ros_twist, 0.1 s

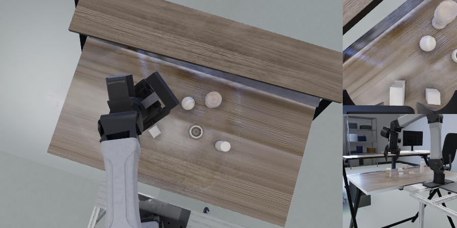R 329 128 109, 41 -15 -90, -60 -79 -14, 57. Camera 276 18 848, 9 3 -100, 29 -96 0

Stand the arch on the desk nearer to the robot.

twist: {linear: {x: 0.018, y: 0.016, z: -0.029}, angular: {x: 0.04, y: 0.01, z: 0.04}}
gripper: {position: 0.057}
